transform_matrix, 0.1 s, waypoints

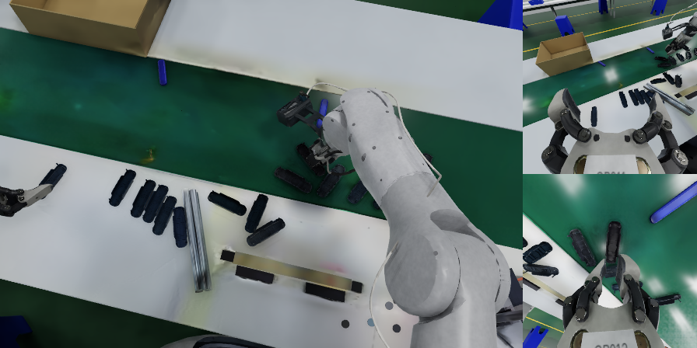R 572 -43 53, 14 20 -97, 80 -60 -2, 17. L 357 440 249, 89 -37 -26, -39 -92 -1, 126. Camera 135 -21 975, 37 9 -92, 23 -97 0
right matrix: 0.585 0.800 0.135 0.572 0.773 -0.600 0.205 -0.043 0.245 -0.015 -0.969 0.053; gripper: 0.017
left matrix: 0.234 -0.390 0.890 0.357 -0.110 -0.921 -0.375 0.440 0.966 -0.010 -0.258 0.249; gripper: 0.126

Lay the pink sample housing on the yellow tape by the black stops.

right matrix: 0.488 0.870 0.074 0.552 0.846 -0.492 0.204 -0.073 0.214 -0.037 -0.976 0.053; gripper: 0.014
